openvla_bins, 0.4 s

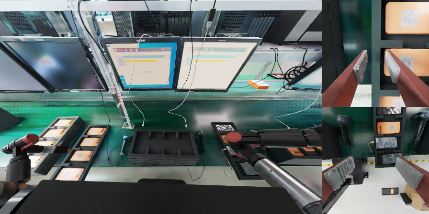R 534 205 479, 2 55 84, 100 2 -4, 69. L -729 338 703, 1 46 89, 100 -1 0, 30. Base. Head 0 41. Camera 789, -1 -73 -68

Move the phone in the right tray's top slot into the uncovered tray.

128 128 128 128 128 128 255 127 117 113 129 128 128 109 128 128 128 128 128
